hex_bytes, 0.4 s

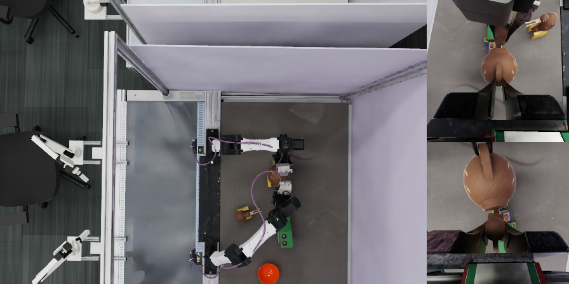R 298 1872 -224, 12 80 59, 99 -6 -13, 29. L 297 1840 -97, 6 56 -82, -100 0 -7, 13. Camera 2009, -3 100 2, 100 3 0

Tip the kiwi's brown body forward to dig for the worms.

7EB829848800800800FFF8008008008008097FCFFF
